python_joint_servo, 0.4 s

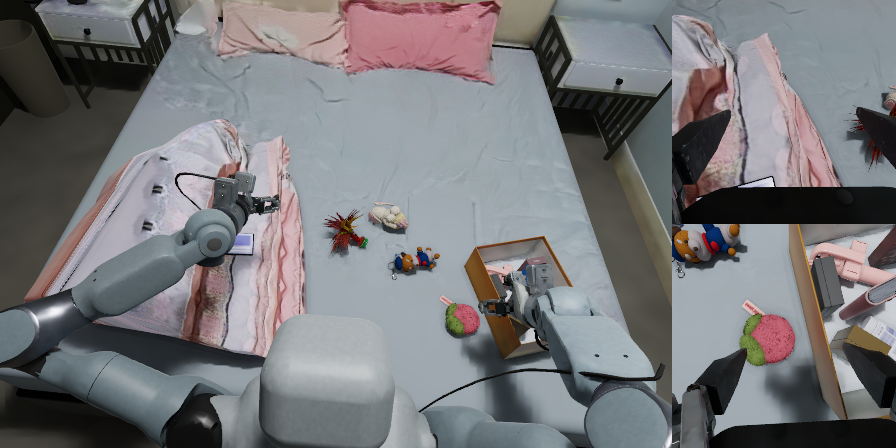R joints -54 -67 -5 127 129 -22 -18, 351 -394 156, 42 6 -90, 12 -99 -1, 86. L joints 112 21 -100 -123 -139 30 -56, 551 226 286, 82 -8 -57, -11 -99 -1, 101. Camera -95 -9 1115, 56 3 -83, 8 -100 2
right.servo_j([-0.942, -1.162, -0.081, 2.214, 2.256, -0.390, -0.317])
right.gripper.move(0.086)
left.servo_j([1.953, 0.362, -1.743, -2.155, -2.425, 0.523, -0.979])
left.gripper.move(0.101)

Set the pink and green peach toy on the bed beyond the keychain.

right.servo_j([-1.013, -1.130, -0.026, 2.446, 2.486, -0.120, 0.026])
